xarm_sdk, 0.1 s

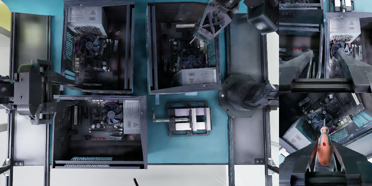R 203 -195 316, -1 0 -100, 83 -56 -1, 21. L 2 186 353, 0 -71 -71, -100 -1 1, 41. Camera -19 14 830, 5 -2 -100, -1 -100 2
right.set_servo_cartesian([202.9, -195.1, 316.5, -179.5, 0.1, 56.1])
right.set_gripper_position(256)
left.set_servo_cartesian([2.1, 186.5, 352.7, 179.5, -45.0, -89.2])
left.set_gripper_position(492)

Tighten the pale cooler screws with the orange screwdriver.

right.set_servo_cartesian([200.6, -197.8, 302.1, -179.6, -0.4, 54.2])
right.set_gripper_position(0)
left.set_servo_cartesian([2.3, 186.6, 352.6, 179.6, -45.0, -89.2])
left.set_gripper_position(508)
